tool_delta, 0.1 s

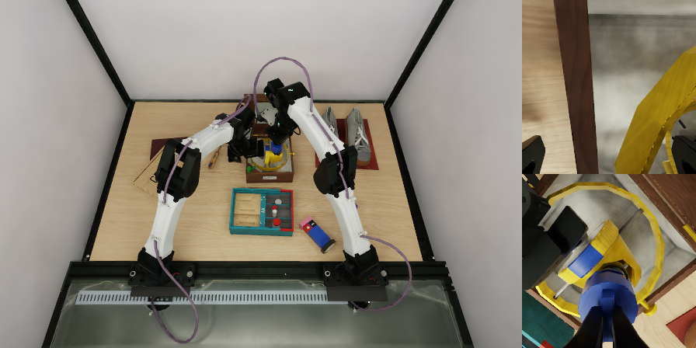R 64 809 606, -12 99 8, 69 2 72, 7. L -32 917 606, 31 95 9, 95 -31 0, 89. Camera 961, 1 86 50, 100 -1 0

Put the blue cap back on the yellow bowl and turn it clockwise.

R503501496498503500493 L500500500500500500501
